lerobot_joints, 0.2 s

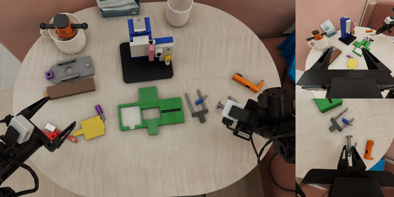R joints 9 105 -36 -14 15 -52, 339 -220 55, 47 35 -81, 84 -46 29, 11. L joints 3 97 -13 -69 -47 13, 333 225 175, 70 -68 -20, -70 -72 1, 87. Camera 159 26 910, 26 -1 -97, -6 -100 0
{"right_j1.pos": 9.2, "right_j2.pos": 105.0, "right_j3.pos": -36.3, "right_j4.pos": -14.4, "right_j5.pos": 15.0, "right_j6.pos": -52.2, "right_grip.pos": 11, "left_j1.pos": 3.1, "left_j2.pos": 97.3, "left_j3.pos": -13.3, "left_j4.pos": -69.3, "left_j5.pos": -46.5, "left_j6.pos": 12.6, "left_grip.pos": 86}

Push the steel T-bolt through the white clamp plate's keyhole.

{"right_j1.pos": 23.8, "right_j2.pos": 105.0, "right_j3.pos": -42.2, "right_j4.pos": -11.6, "right_j5.pos": -4.8, "right_j6.pos": -47.5, "right_grip.pos": 0, "left_j1.pos": 3.1, "left_j2.pos": 97.4, "left_j3.pos": -13.3, "left_j4.pos": -69.4, "left_j5.pos": -46.6, "left_j6.pos": 12.7, "left_grip.pos": 87}
